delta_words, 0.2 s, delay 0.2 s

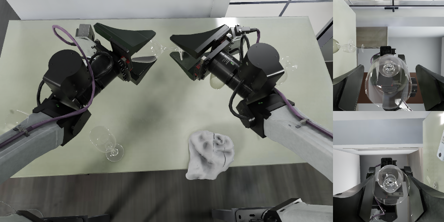R 33 445 338, -70 2 71, 1 100 -2, 53. L -32 444 334, 64 1 77, 0 -100 1, 86. Camera 718, 2 93 37, 100 -2 0

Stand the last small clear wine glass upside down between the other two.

R right 9 down 3 away 10 tipaway 2 cw 1 tipright 3 close 41 L left 31 up 7 near 35 ccw 1 tipleft 7 open 1
